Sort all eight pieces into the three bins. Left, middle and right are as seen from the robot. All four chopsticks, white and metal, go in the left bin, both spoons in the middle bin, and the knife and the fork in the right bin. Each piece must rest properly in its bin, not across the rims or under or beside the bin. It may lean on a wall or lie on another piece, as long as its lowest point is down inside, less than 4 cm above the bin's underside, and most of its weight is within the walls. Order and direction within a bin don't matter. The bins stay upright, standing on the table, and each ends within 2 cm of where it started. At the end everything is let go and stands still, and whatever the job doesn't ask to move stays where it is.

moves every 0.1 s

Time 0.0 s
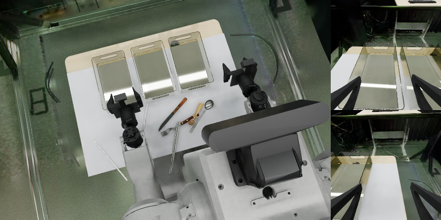C579 R573743354473536589596502528089e612731199 L456741320473535590596499529089e506730168

R492501488500493497500 L503501492499501500500
R482502476500486493500 L508501484498502500500
R484503475499482490500 L510503479496503500500
R490504481499482490500 L510503479494504499500
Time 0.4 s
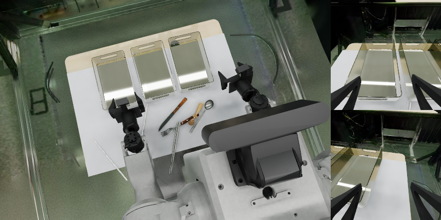C579 R567744346460540583589496545089e623728199 L458742314475539589596499527089e507727163

R492503486500481490500 L508502482494504499500
R492501488500481490500 L506500484494504500500
R492502487500481490500 L507501485494505500500e485492485
R491502487500481490500 L507501485494505500500e484492485
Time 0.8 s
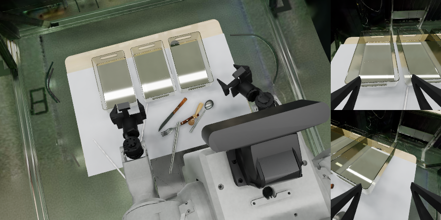C579 R564745341446546570574487566089e641724205 L460743307480547586597501522089e503724157

R491501488500481490500 L506502485493505500500
R491500489501481490500 L506502485493505500500
R492501489501481490500 L507501486494505500500
R492502488500481490500 L507501486494505500500
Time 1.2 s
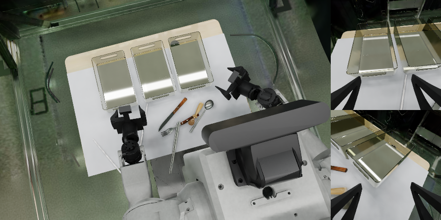C579 R560746335435554553552480583089e656720216 L462744301485555582599503516089e499721152

R492502489501482490500 L507503485494505499500
R493501490501482490500 L507503485494504499500
R492502488500481490500 L507504485493504500500
R493501490501481490500 L508503486494505500500
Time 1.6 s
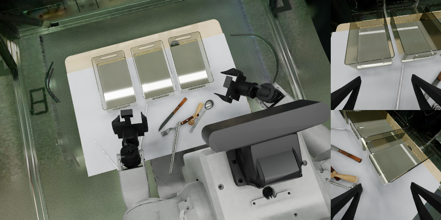C579 R557747330431562537529477593089e666716228 L464746296489562578599503512089e496719148

R494502491501481491500 L507503486494505500500
R495502492501482491500 L507504485493505499500
R495503492501482490495 L506504485493505499494
R494502492501482490495 L506504486494505500494
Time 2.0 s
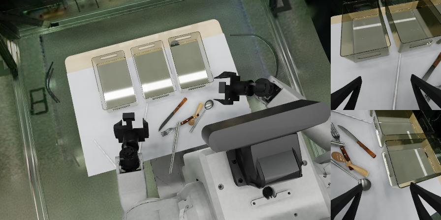C579 R553749324432572516498477597086e672711245 L466748290494570572600503505085e490715144

R494502493502482491494 L507505486494504500493
R494502494502482491500 L507506486494504500500
R495503494501481491495 L507506486494505499494e480490492
R494502495501482492500 L507506486493505499500e477490492
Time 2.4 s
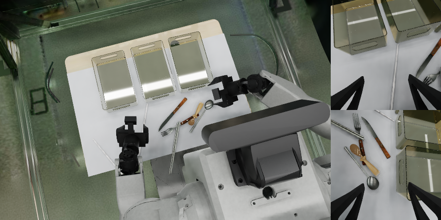C579 R549751318439579497469479593079e672709259 L468751284498576565600503500077e485712141

R495502497502483492494 L507506486493505500494
R494503495502482491500 L506506488494505500500
R493504494501482491495 L507508487494505499494
R493503496502482492500 L507508487493505499500
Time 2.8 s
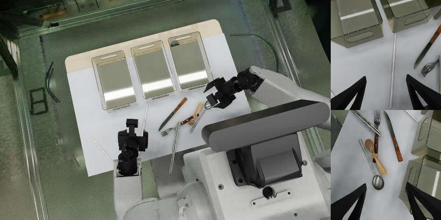C579 R547753313452586483444485582072e668709271 L469753279501581559600502495070e477709139

R491503496502482493495 L507509487493505500494
R491504494501482492500 L507510486493506500500
R491505495501482492494 L506513484492506501493e438475503
R491504495501483493500 L507514484492506500495e448478504
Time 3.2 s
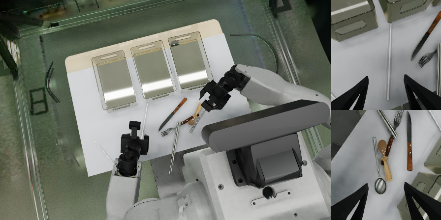C579 R545756309469591472423494564064e661711280 L472757275505585552600501490061e460702139

R494502499501490496500 L505511488495505500500e464484504
R494504498501494498492 L501507493497503501495
R496507495501494497492e495496514 L502506495499501500495
R497509493500494497500e496494516 L505506495e483491502
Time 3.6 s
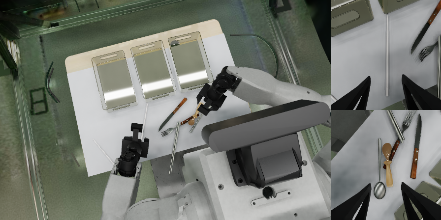C579 R542759305476592468417497555055e657712285 L472760272505587549599501488055e452698140

R497504499501496498500 L504506494e478488503
R497502503502497498500 L503506494498503500500
R498505498501497498500 L501505496
R497506494500496498500e496496511 L502504496
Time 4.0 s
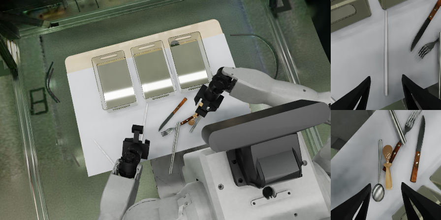C579 R541760304479592468414499552055e655712288 L473761271506588548599501486055e446695141

R498506496500496498500e498493514 L503504496e477489507
R499501503 L502503497e477489507
R501499506 L502502497
R502501502
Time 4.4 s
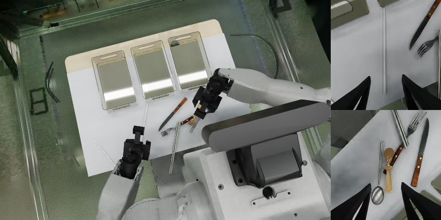C579 R540760304481592467413500549055e654711291 L474762270507588547599500486055e441693142

R502501501
R502502501
R502502500
R502501500
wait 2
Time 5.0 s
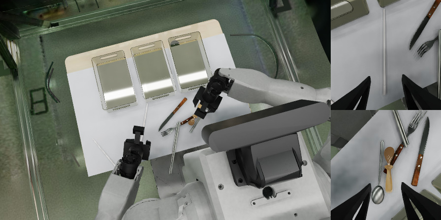C579 R540760304482593467413500549055e654710291 L474762270507588547599500486055e441692142

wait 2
R499506501 L500504504506500499500
R498512502501499500500 L500508508512499498500
R497518502502499499478 L501517511512499498486
R496518500502499499478 L503521514510500498486e493504509
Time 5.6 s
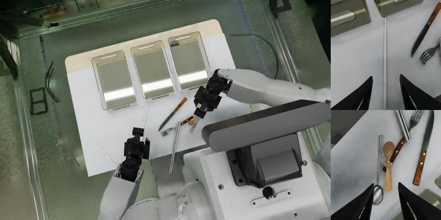C579 R540765306483594469413500549038e653711291 L475767273508580560599499487044e441691141

R495512498501499499490e496499506 L501515513507500499493e491505511
R497508498e498497507 L496508516503500501490
R499505502 L497508515501500501490
R498503506 L500508514501500500495
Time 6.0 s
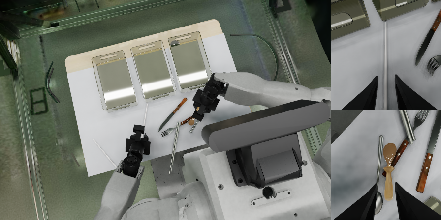C579 R539769304484594469412501548033e652711292 L474771279508577564599500487030e440695145

R499504502 L501508510
R498504500 L500506509e495506510
R499504500 L501505507e493504510
R498503501e499498504 L499503508
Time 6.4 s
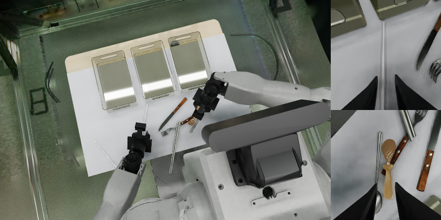C579 R540771305484594470413500548033e652711292 L475774281509577563599499487030e439698148

R498503500e499497505 L498504507
R499502500 L499504507
R499501502 L501504504
R499500501 L501501502
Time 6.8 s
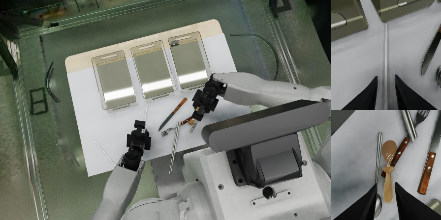C579 R539772304484594469412500548033e652711293 L474775284509576564599500487030e439699150

Le496499503
hold
hold
hold
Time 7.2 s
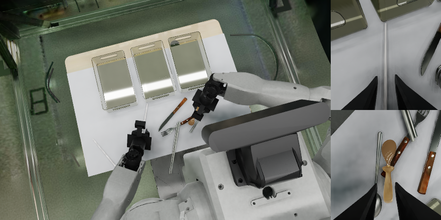C579 R539772305484594469412500548033e652711293 L475775283509577564599500487030e438699151

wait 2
R499506500 L500504503
R499510501 L500507504
R498511501 L500508504
R498510499500501500500 L500507504
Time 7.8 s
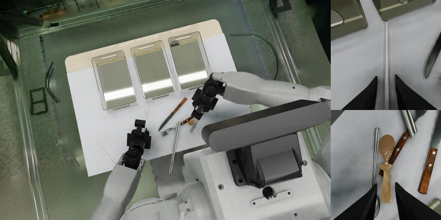C579 R539774306483594470413500549033e651711293 L474777285508577564599500487030e438701152

R498509499 L501506503
R500509499 L501506502
R500510498 L501505501
R500508498 L501505500
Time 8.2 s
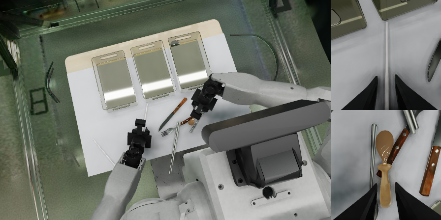C579 R539777307483594470413500550033e651712293 L474779286508576564599500487030e439702153

R500505497 L501505499
R500503498 L501505498
R499503498500500500468 L501505497499500500469e496498502
R499503498500500500468 L501505497499500500469e495498503
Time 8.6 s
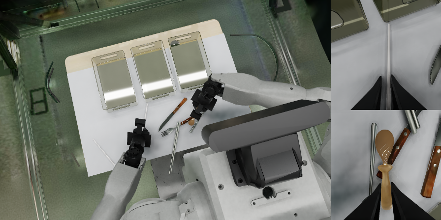C579 R539778306483594470413500550018e651712292 L474779287507575565599502488016e439702153

R500502498500500500482 L503505496498501499484
R500502498500500500484 L502504496498500499494
R500502498500500500484 L501503498499500499494
R500502499500500500484 L502503497499500499494
R500502499 L502503498
R500502498 L501503498
R500502499 L501503497
L502504497
L501503498
L501503498
L501503497
L501503498
L501503498
R499483500 L504481489503500500495
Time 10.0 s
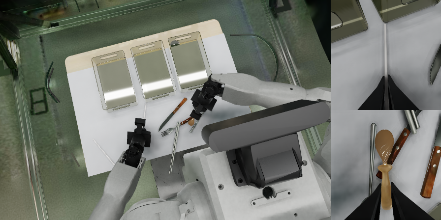C579 R538778306483594470413500550017e650712293 L474778286508575565599501487006e437700153

R497465501 L507460481507501500495
R491452507 L507444482513503502494
R486450517 L501439489518503503495e475452481
R480454524503499500490 L492441505519503505494e472460494
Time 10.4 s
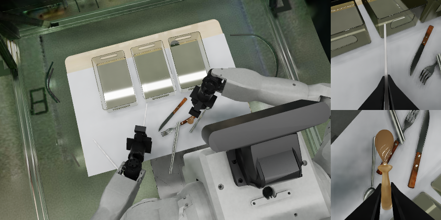C579 R536764308484594470413501549017e648710297 L476761282509564576599504485006e432689147

R475459522503498500490 L486443518517504505495e473470504
R471466520503498501490e475489533 L484458526512503505495
R475475518503498500490e478486532 L483469530509501505495
R478478522503499499490 L485475530507501504495
